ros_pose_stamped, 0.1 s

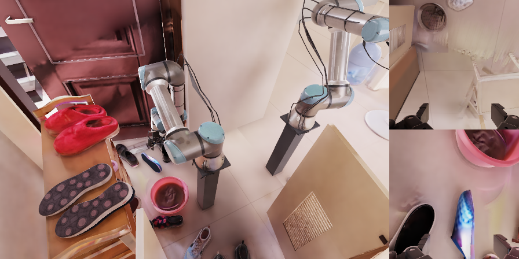R -464 -477 183, 29 -21 -93, 31 -90 30, 87. L 381 358 989, 48 -1 -88, -1 100 -1, 88. Camera 516 -635 1522, -58 28 -76, 43 90 0
right_pose: {position: {x: -0.4641, y: -0.4766, z: 0.1830}, orientation: {x: 0.968, y: 0.175, z: 0.126, w: 0.131}}
right_gripper: {position: 0.0872}
left_pose: {position: {x: 0.3808, y: 0.3584, z: 0.9889}, orientation: {x: -0.004, y: 0.969, z: -0.005, w: 0.248}}
left_gripper: {position: 0.0876}

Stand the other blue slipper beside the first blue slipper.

right_pose: {position: {x: -0.4668, y: -0.5053, z: 0.1421}, orientation: {x: 0.964, y: 0.182, z: 0.139, w: 0.135}}
right_gripper: {position: 0.0876}
